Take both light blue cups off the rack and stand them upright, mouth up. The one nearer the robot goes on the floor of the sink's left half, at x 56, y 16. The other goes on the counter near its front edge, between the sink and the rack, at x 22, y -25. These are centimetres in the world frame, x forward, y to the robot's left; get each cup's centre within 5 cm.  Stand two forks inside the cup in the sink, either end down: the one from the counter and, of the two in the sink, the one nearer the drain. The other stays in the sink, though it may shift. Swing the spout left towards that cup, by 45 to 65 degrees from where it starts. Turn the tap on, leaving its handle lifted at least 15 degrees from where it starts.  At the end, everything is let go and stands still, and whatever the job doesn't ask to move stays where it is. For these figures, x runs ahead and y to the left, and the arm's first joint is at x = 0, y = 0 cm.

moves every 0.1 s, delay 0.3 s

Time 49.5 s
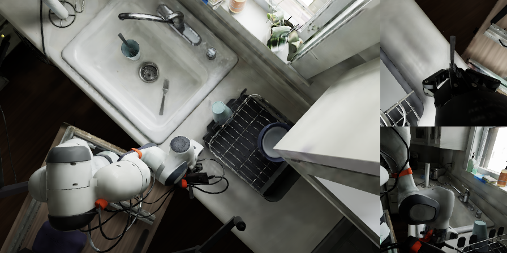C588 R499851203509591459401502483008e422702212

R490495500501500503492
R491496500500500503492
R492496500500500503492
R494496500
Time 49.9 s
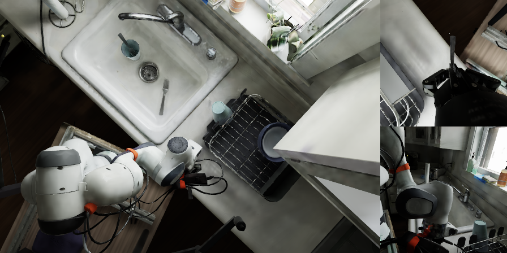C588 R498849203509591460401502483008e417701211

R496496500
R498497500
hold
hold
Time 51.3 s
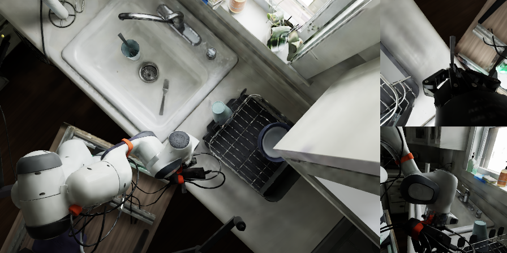C588 R488838216498594465403490480008e405701206

R477466580517487511492
R479470581516487511492
R480473581516488511492
R478481581516488511492
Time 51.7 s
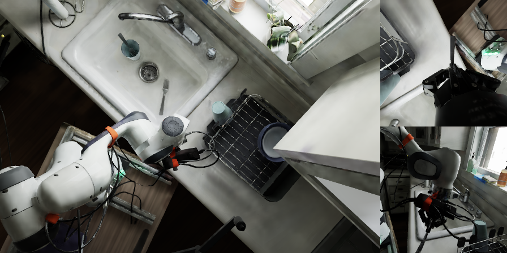C588 R477826240490598483407484466008e395702198

R476488581516488511492
R474499580516488512492
R473506580516488512492
R474512581516489512492
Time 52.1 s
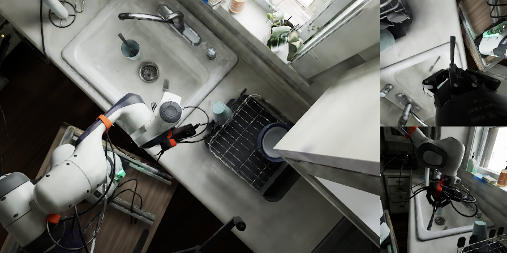C588 R467819266480598500415482450008e398702197

R476515582516489511492
R477519583516489510492
R478522583516490509492
R478530580515491507492
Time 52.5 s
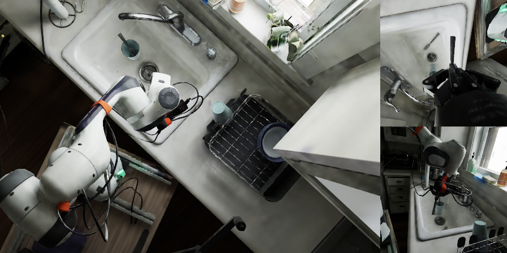C588 R453819290464592515426482436008e405701202

R478538578514492506492
R478547575513493505492
R477554574513493505492
R477558572512494504492
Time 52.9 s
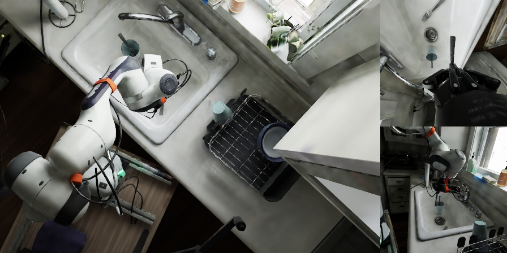C588 R440822313452583527436487425008e412701217

R477559571511494503492
R482556566508495502492
R485552562506496501492
R494549551504497500492
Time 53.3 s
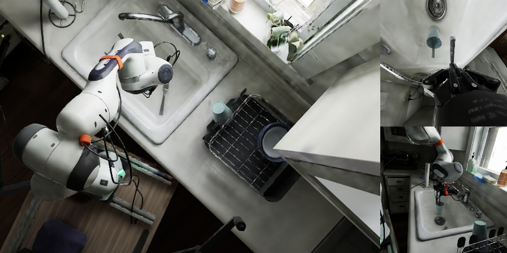C588 R427833334442573536442495418008e416705236

R500547541
R507552527
R512557517
R515565511
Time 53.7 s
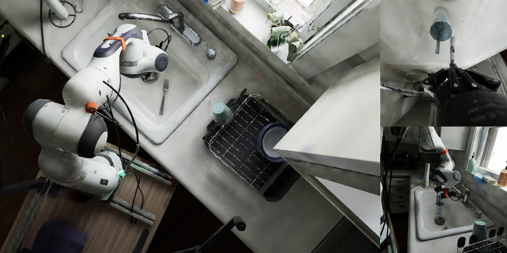C588 R420843349438568539447500415008e418712252

R517570508498502498492
R517569507498502498492
R517566506498502499492
R516555506498502498492
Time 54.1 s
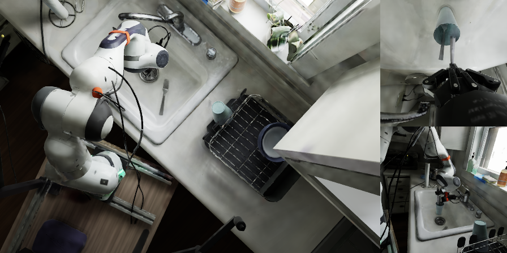C588 R420855353438568539447500415008e421720262

R515546505498502498492
R513535504498502498492
R512527503498502498492
R511522501498502498492
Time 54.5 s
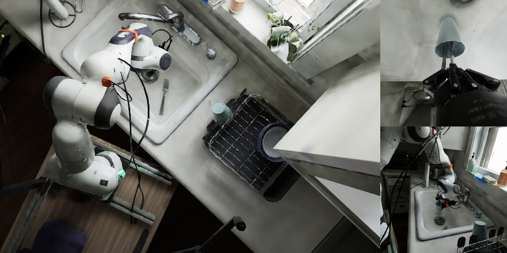C588 R421868354438568539447500415008e423727270

R511519500498502498492
R511518498498502498492
R511517497497502498492
R510517497497502498492
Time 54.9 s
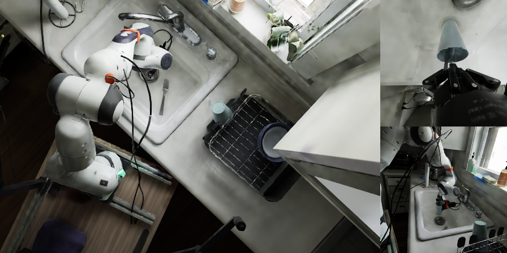C588 R422871355438568539447500415008e424730272

R510517497497502498492
R508516497498501499492
R506512498
R503507499
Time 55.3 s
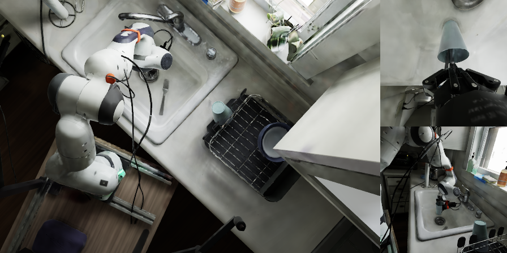C588 R423872355439569539447501415008e425731273

R501502500
hold
R499497500
R499497498
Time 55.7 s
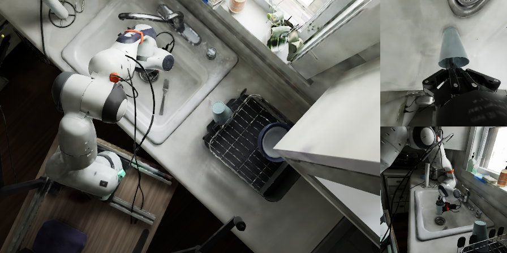C588 R425876354439569539445499416008e426733274

R500498497
R500498497
R500498497
R500498498
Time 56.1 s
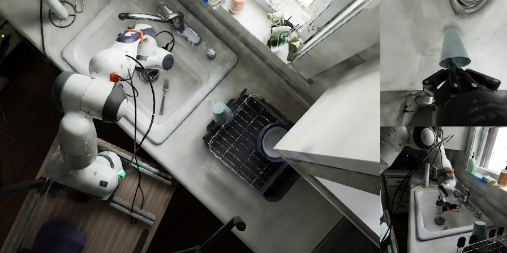C588 R424875355439569539446500416008e427733274

R500498498
R500498498
R500497498499500500514
R500497498499501500514
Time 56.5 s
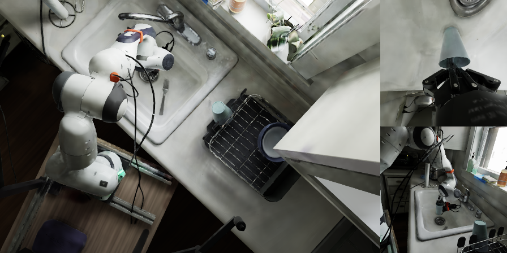C588 R424875355439569539446500416008e427733274

R500498498499501500514
R500499497499501500505
R505492494
R510485492
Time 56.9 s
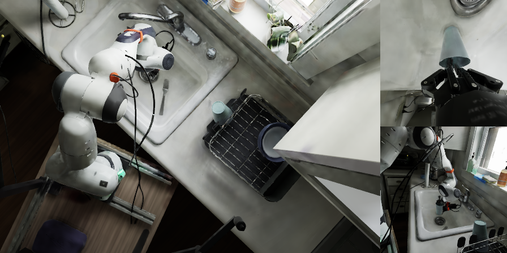C588 R424875355439569539447500415022e426733273

R514470491
R515457490
R516440488498506501500
R516428485496512501500
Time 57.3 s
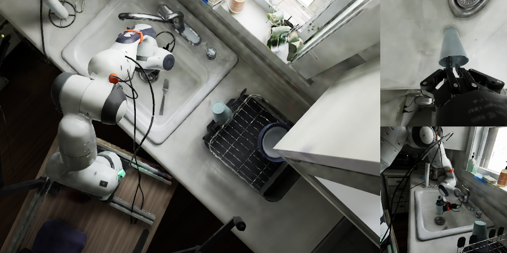C588 R427872353440570538446500416022e426729271

R521423480490526501500
R525422475485537499500
R528425472481546498500
R525430471481549498500
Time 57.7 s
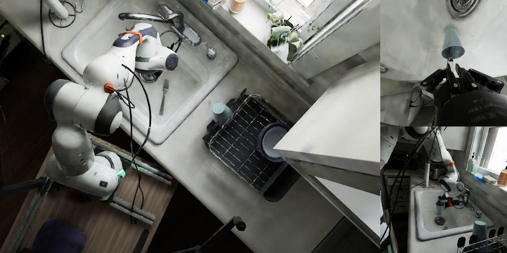C588 R434856351445572542437497422022e423719260

R515448478486538500500
R514455486489537501500
R511470492492529502500
R516472496491531501500
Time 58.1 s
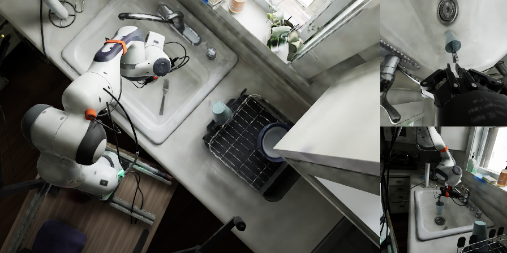C588 R444835345468582548409489459022e417707242

R514475500493528501500
R516473504493531501500
R514473508495530501500
R514472510495531502500
